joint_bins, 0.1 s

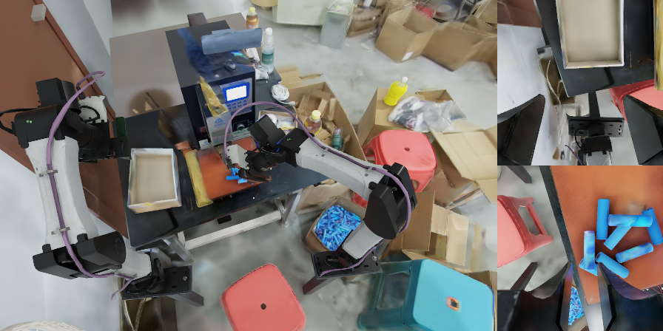R joints 41 92 77 -44 -24 -45, 259 -15 165, 9 62 -78, 99 0 12, 28. L joints 12 85 110 -86 4 10, 276 353 317, 50 3 -87, 2 -100 -2, 87. Camera -150 12 887, 53 -4 -85, -10 -100 -2

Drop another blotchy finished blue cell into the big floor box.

128 129 127 130 128 128 78 128 128 128 128 128 128 255
